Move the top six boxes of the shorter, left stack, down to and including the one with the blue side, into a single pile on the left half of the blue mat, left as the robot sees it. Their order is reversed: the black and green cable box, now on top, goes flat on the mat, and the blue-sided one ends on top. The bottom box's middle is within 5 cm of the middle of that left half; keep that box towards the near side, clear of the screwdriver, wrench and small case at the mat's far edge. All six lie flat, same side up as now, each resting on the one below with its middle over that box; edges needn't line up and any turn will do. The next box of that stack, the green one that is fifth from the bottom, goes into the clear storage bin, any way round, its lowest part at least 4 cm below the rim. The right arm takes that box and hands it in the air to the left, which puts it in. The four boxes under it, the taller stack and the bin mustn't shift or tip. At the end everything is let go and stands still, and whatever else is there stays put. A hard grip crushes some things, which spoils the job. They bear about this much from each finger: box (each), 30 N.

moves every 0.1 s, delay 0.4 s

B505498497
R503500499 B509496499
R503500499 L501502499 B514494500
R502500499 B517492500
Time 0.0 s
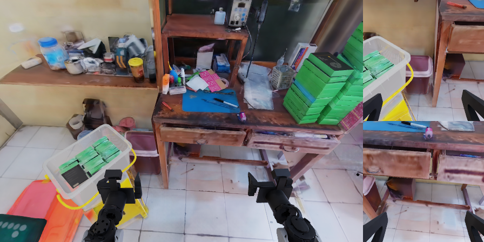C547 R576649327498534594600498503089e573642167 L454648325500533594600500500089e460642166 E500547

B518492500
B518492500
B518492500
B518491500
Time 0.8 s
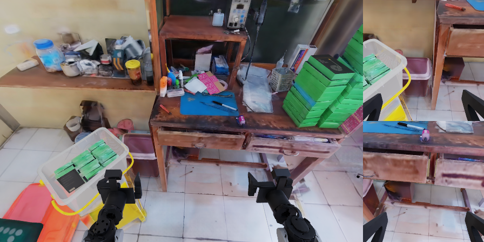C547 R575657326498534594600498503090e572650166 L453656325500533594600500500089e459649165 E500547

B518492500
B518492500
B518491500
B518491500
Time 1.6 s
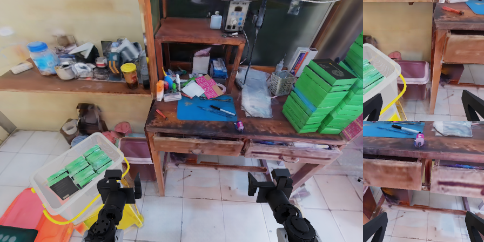C547 R573650330498534594600498503090e571642170 L451649329499533594600500501089e458642169 E500547

B518492500
B518492500
B518491500
B518491500
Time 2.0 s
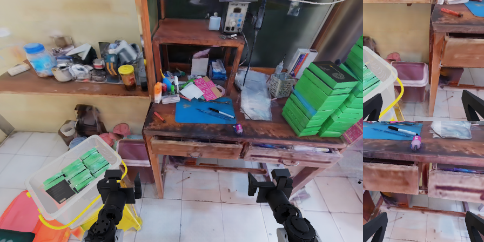C548 R575653326496534594600498504090e574646166 L453652323498533594600500502089e461646164 E500547

B518491500
B518491500
B513494500
B509496500
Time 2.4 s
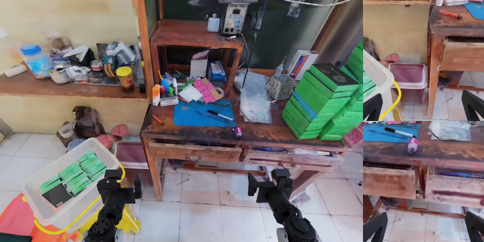C547 R575652329498534594600498503090e572645169 L453652328500533594600500500089e459645168 E500547

B505497500
hold
hold
hold
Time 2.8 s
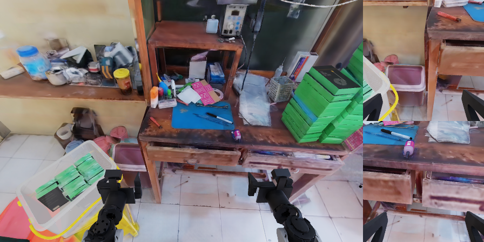C547 R573651326499534594600498502090e569644166 L451651326500533594600500500089e456644166 E500547

R500497502500499498495
R500495503500498496495
R501488505500497490491
R501481508501495485491
R500474510502494483491
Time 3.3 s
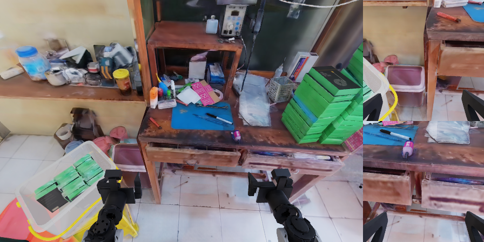C547 R573652326499534594600498502088e570644167 L451651326500533594600500500089e456644166 E500547

R502474511501494481491
R500474511501494481491
R500473511502493481491
R501473511502493481492
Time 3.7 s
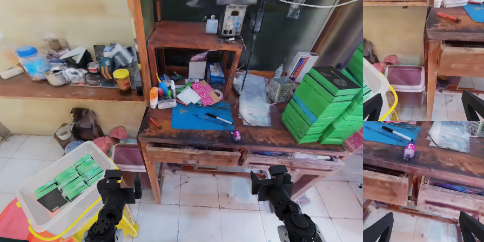C547 R574648328499535594598484507074e577645169 L451651326500533594600500500089e456644166 E500547

R501474511501493481500
R500473511502494481500
R500472512502494480500
R500473511502493480500
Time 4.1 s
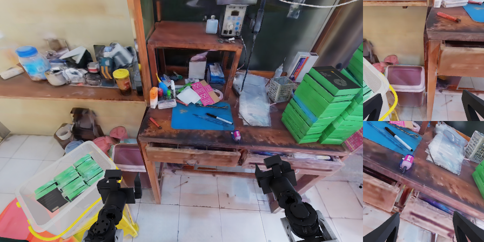C547 R574639332501534594590459514060e593644176 L451651326500533594600500500089e456644166 E500547

R502472511503493481500e538487528
R502472511503494481500e534487527
R500474511502495481500
R499473511502494481500
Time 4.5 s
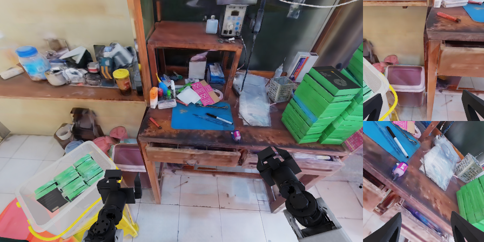C547 R574630335501533594574436521057e609641185 L451651326500533594600500500089e456644166 E500547

R504470513503494480500e536479532
R508468519499494481500e534477540
R510466525496494483500
R518462535492495484500
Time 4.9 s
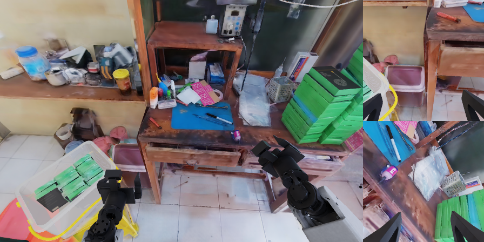C547 R573621339501531595553419526057e624635197 L451651326500533594600500500089e456644166 E500547

R527458544488496484500e534458571
R530462546485498487500e523463570
R531462547484499489500e516465570
R532461548483499489500e513464571
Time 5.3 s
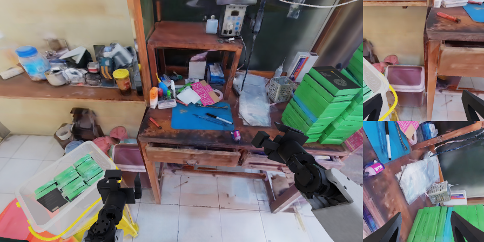C547 R575611345499534594531411533057e637627211 L451651326500533594600500500089e456644166 E500547

R528465539487500491500e507473557
R529464540486500492500e504472559
R530463542485500492500e501470561
R530463544484500492500e499468562
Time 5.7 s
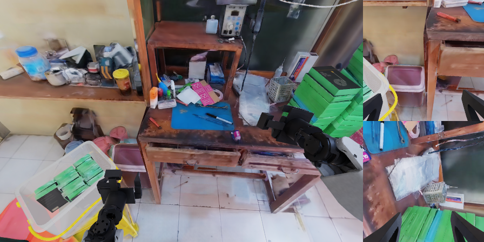C547 R580604355500546589521413544057e643618227 L451651326500533594600500500089e456644166 E500547

R525469535487500493500e496476550
R526468537486500493500e494473552
R527466539486500493500e493470554
R526466541485500493500e492466556
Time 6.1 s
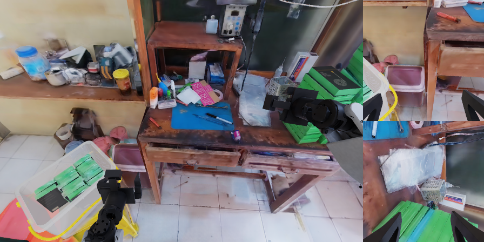C547 R586598364503557582514418556057e644612241 L451651326500533594600500500089e456644166 E500547

R520472532489500495500e494471543
R521470534488500494500e493466545
R523469536487500493500e493462546
R525467538486499493500e490457548
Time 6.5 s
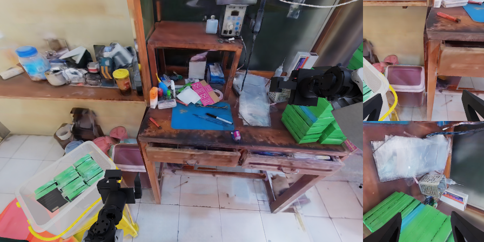C547 R592592373507567574509426567057e644605254 L451651326500533594600500500089e456644166 E500547

R520473530489500495500e494463537
R522471532489500495500e493460537
R525470534488499494500e490457538
R527469536487499494500e487455540
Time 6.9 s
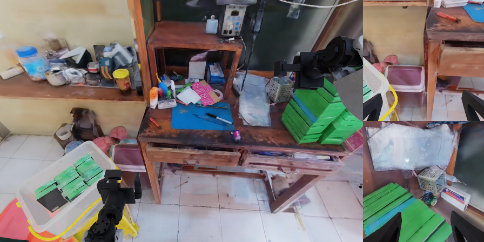C547 R598587382510576564504435576057e642597265 L451651326500533594600500500089e456644166 E500547

R520474528490499496500e490462530
R525477526492500496500e493465524
R532479525494500497500e496469518
R536482523496500498500
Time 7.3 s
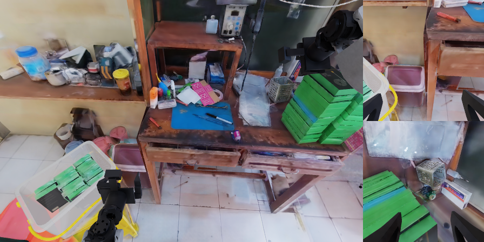C547 R604581390515583554499445584057e640587275 L451651326500533594600500500089e456644166 E500547

R524488514
R518495508
R517500507e506488499
R517502506e507486498
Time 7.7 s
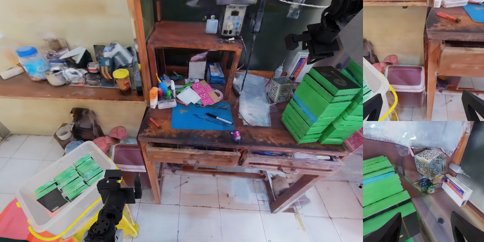C547 R614576400519587545496455589057e637576283 L451651326500533594600500500089e456644166 E500547

R522498504
R520491504
R514494503
R506499501
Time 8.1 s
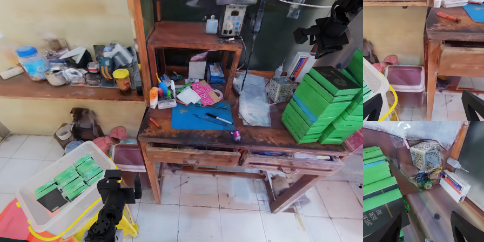C547 R620575403518588544495456590057e637572285 L451651326500533594600500500089e456644166 E500547

R505500501e505490498
R506500502e505488498
R512496502
R512493502
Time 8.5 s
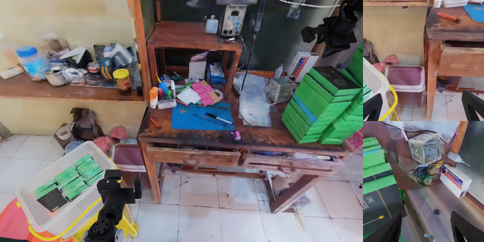C547 R627574405519588544496456589057e639569284 L451651326500533594600500500089e456644166 E500547

R509495502
R504499501
Re502495500
Re502495500
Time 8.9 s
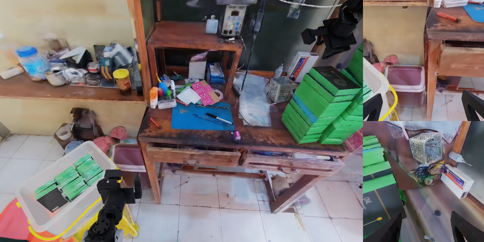C547 R629575405519588544495456590057e640567283 L451651326500533594600500500089e456644166 E500547

R502497500
R502498500
R501498500
hold
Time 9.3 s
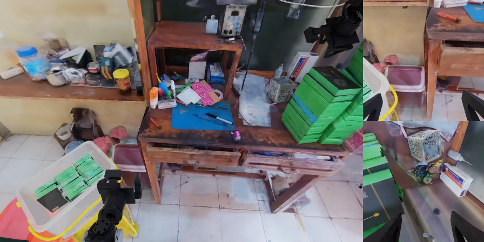C547 R630575406519588544495456590057e641566283 L451651326500533594600500500089e456644166 E500547

R502502505499501500500
R504505511
R505512520
R502519526499501499500
R500524518
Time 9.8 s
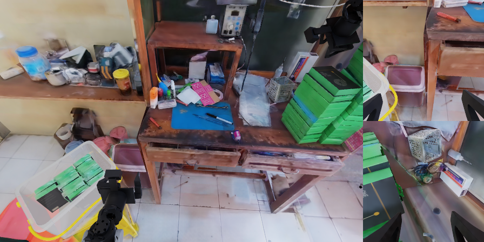C547 R631574406519588544495456590057e640566284 L451651326500533594600500500089e456644166 E500547

R496524509
R497523501
R499525498
R501518489
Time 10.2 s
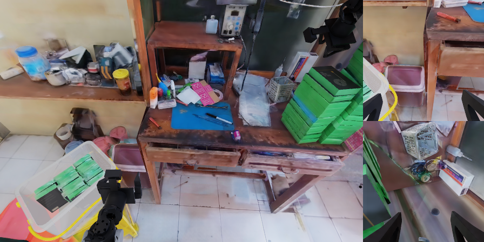C547 R635579413520588543499456590057e637566287 L451651326500533594600500500089e456644166 E500547

R502509481e518502482
R504502477e522499479
R507499476
R506499477
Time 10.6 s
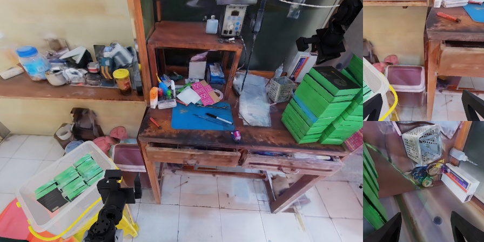C547 R634587414521588543498457590057e636568287 L451651326500533594600500500089e456644166 E500547

R503501477
R502503477
R503503478
R503494486
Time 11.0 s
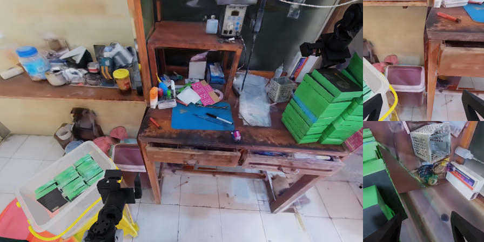C547 R635587407521587544498456590056e643569280 L451651326500533594600500500089e456644166 E500547

R502485495
R499471500501500501500
R496460503503499501500
R495465493508498501500
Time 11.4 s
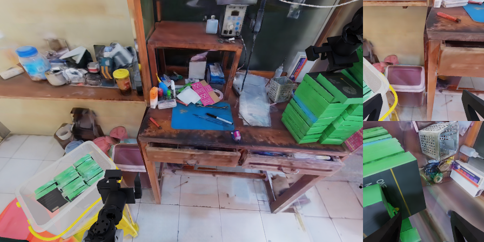C547 R636587399521588543497456590056e648569274 L451651326500533594600500500089e456644166 E500547

R496476482512497502500
R499490470513496502500e532498453
R505503475507498500500e524498463
R505503474509499500500
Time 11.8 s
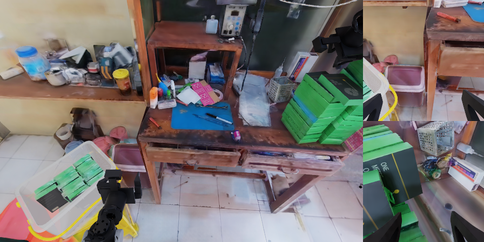C547 R636576398520587545498454589056e650566273 L451651326500533594600500500089e456644166 E500547

R500499482508499501500
R498504487
R500501486505498501500
R498497486507498501500
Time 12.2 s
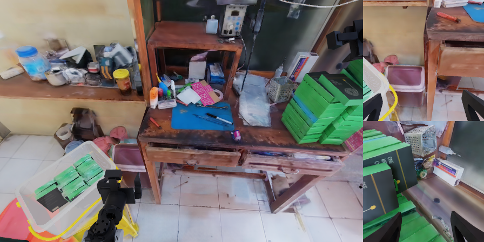C547 R635569390516578561496439579056e658565261 L451651326500533594600500500089e456644166 E500547

R502499475508498501500
R502500482507499501500
R504507487
R502504485505499500500
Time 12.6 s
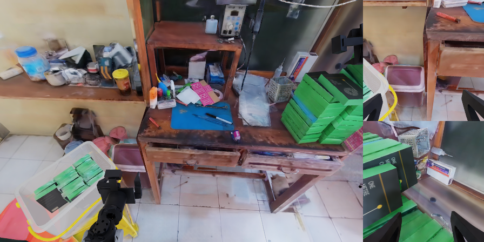C547 R633568385512572569495432573056e662564252 L451651326500533594600500500089e456644166 E500547

R498501485507498501500
R504505475506498501500
R504505480506499501500
R506505484504500499500
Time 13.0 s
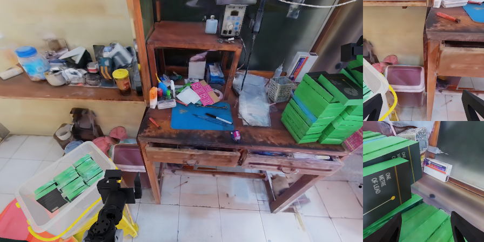C547 R634568379511566575495425566056e667561240 L451651326500533594600500500089e456644166 E500547

R503506482505499500500
R500507483505498501500
R505512476505498500500
R504509481505498501500
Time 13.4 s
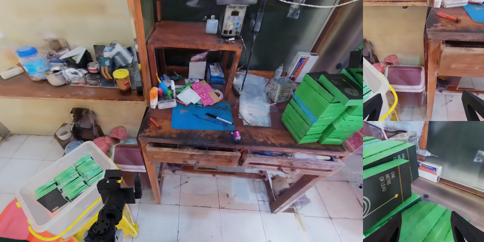C547 R636568373508557582495418558056e671556228 L451651326500533594600500500089e456644166 E500547

R507509479504499500500
R505507476508498501500
R501506480506498501500
R507511473506499500500
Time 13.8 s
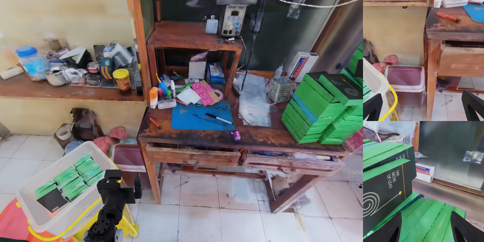C547 R635568367505548587495413548056e672549218 L451651326500533594600500500089e456644166 E500547

R503506475509498501500
R507512469509498501500e494470467
R507512470512497502500e493472471
R507526478511497502500
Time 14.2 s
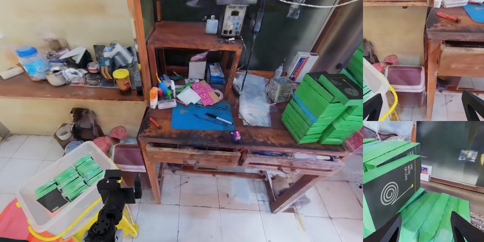C547 R637570359502539592496408539056e673541205 L451651326500533594600500500089e456644166 E500547

R506534488509497502500
R498522498505497501500
R498518503504498501500
R499514505506498501500
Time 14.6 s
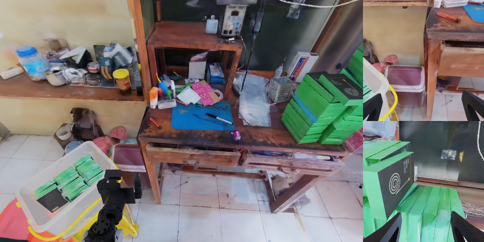C547 R640573349498521598497402521056e671533195 L451651326500533594600500500089e456644166 E500547

R500518505505498501500
R499520503503498501500
R498514503503499501500
R499511502503499501500
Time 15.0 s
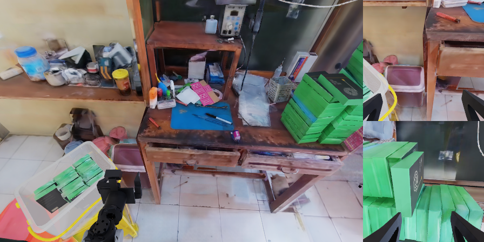C547 R640581347495511599498401511056e671534196 L451651326500533594600500500089e456644166 E500547

R498510502
R499511502502499500500
R499510502
R499511502502499501500
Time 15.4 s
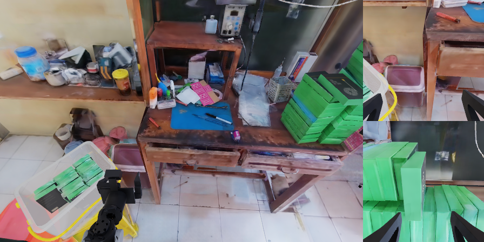C547 R640586349494505600500400505056e672538199 L451651326500533594600500500089e456644166 E500547

R498508501
R498505500
R498503500
R498502500
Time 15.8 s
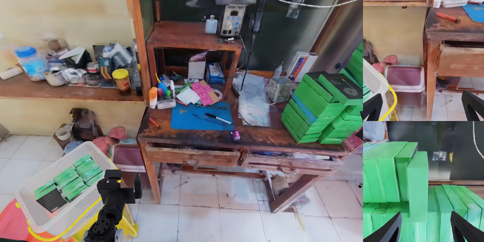C547 R641588349493501600500400501056e672540200 L451651326500533594600500500089e456644166 E500547

R498502500
R498502500
R498502500
R499502500
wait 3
R499500504
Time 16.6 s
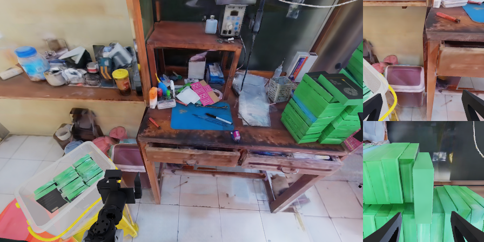C547 R641590350493500600500400500056e672541202 L451651326500533594600500500089e456644166 E500547

R498500509
R496500517500501500500
R495499521
R494498524501502500500
R495498524
R495497520
R496497515501501500500
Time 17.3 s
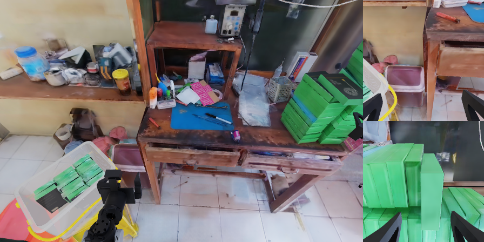C547 R640592353493502600501400502056e673544204 L451651326500533594600500500089e456644166 E500547

R499497508501501500495
R500497503501501500495
R501497501500501500491
R501497501500501500491
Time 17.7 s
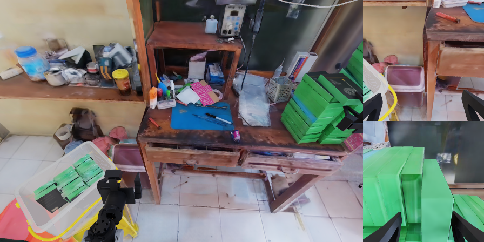C547 R638593361494502600501400502056e673550210 L451651326500533594600500500089e456644166 E500547

R500496501501500500491
R500496501501500500491
R500498500500500500491
R500499500500500500491
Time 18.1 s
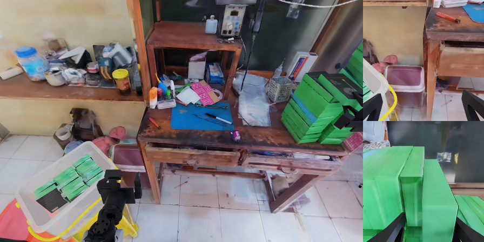C547 R638593362495502600500400502046e673551212 L451651326500533594600500500089e456644166 E500547

R500501500499500500491
R500501500500500500491
R501501500500500500491
R500501499500500500495
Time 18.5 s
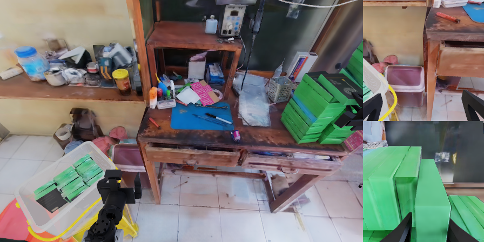C547 R638591363495500600500400500030e673551212 L451651326500533594600500500089e456644166 E500547

R500501499500500500495
R500495498500500500495
R500489497500500500505
R493488497
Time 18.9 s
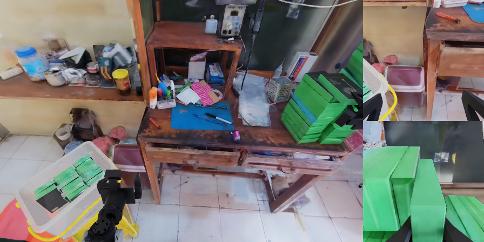C547 R638591363495500600500400500025e673551212 L451651326500533594600500500089e456644166 E500547

R485488497
R471492499
R463493500
R464495501
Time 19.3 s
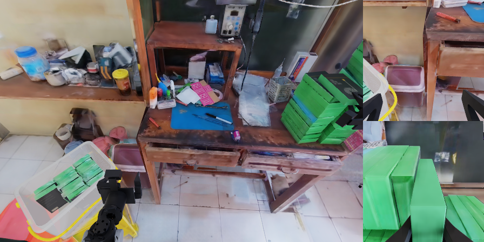C547 R638590362496502600500400501025e673551211 L451651326500533594600500500089e456644166 E500547

R463497501
R463497502
R460498502
R472497502
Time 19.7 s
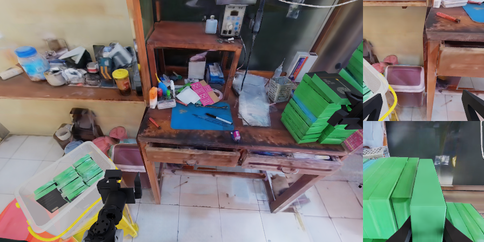C547 R628589361497503600500400503025e673552213 L451651326500533594600500500089e456644166 E500547

R474500504500500500500
R471504506
R463506508499500500500
R460510510
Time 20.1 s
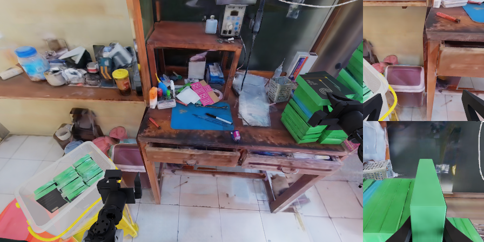C547 R615590361496503600500400503025e672557218 L451651326500533594600500500089e456644166 E500547

R462511510499500501500
R464512511499501501500
R476507507e491524515
R476507507499499501500e490525514
